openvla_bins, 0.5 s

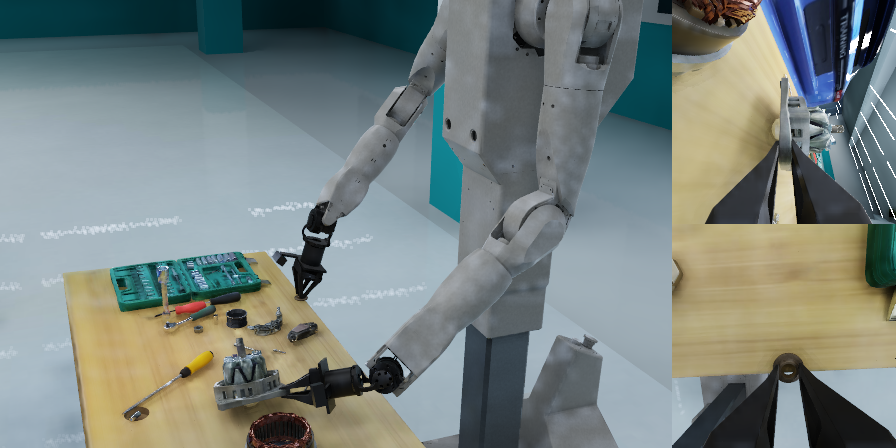R -95 188 2133, -28 93 24, -33 -32 89, 23. L -102 343 1588, -97 19 17, -19 -98 2, 14. Base. Camera 926, 0 -94 -34

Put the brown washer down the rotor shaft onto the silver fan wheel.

125 110 110 124 128 129 0 128 128 128 128 128 128 0 128 128 128
